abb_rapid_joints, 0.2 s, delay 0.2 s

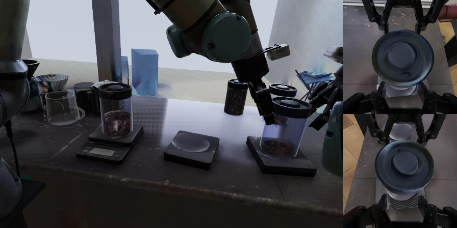R joints 59 -112 140 -103 -67 56, 308 -288 124, 0 48 -88, 100 0 0, 59. L joints 20 -71 112 -158 -99 -161, 308 -181 122, 0 -46 -89, -100 0 0, 61. Camera -235 3 334, 91 12 -39, 14 -99 5
T_ROB_R: MoveAbsJ [59.0,-111.9,140.2,-102.9,-66.6,56.3], vmax, fine, tool0;
T_ROB_R: g_MoveTo 59.4;
T_ROB_L: MoveAbsJ [20.5,-70.6,112.3,-158.1,-99.3,-161.1], vmax, fine, tool0;
T_ROB_L: g_MoveTo 60.9;

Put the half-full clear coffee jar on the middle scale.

T_ROB_R: MoveAbsJ [58.8,-112.7,127.3,-89.3,-66.7,56.1], vmax, fine, tool0;
T_ROB_R: g_MoveTo 59.6;
T_ROB_L: MoveAbsJ [23.0,-76.0,104.1,-143.3,-99.9,-158.5], vmax, fine, tool0;
T_ROB_L: g_MoveTo 60.2;
